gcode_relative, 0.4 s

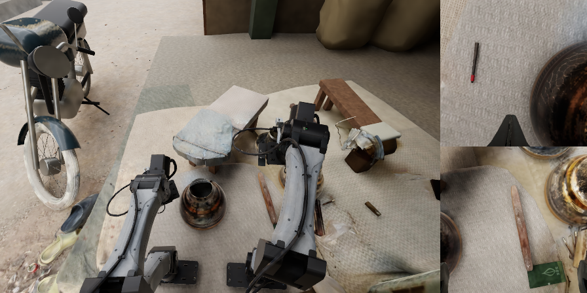R 276 -199 313, 46 0 -89, -1 -100 0, 98. L 213 190 141, 33 17 -93, 48 -88 2, 0. Camera -120 -28 802, 67 3 -74, 5 -100 1

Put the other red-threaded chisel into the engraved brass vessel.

T2 G91 G1 X0.5 Y32.9 Z-42.7 A3.7 B-6.8 C-4.2 S17.7
